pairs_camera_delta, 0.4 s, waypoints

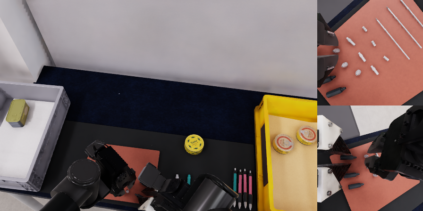R -51 311 963, -44 27 86, 49 -73 48, 20. L -112 292 975, 4 52 85, 73 -59 33, 17. Camera 1001, 0 -55 -83

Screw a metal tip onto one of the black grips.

R: position x=-3 y=+4 z=+3 rotation rx=+0.0 ry=-0.1 rz=+0.0 grip=-1 | L: position x=+0 y=+0 z=+0 grip=-1
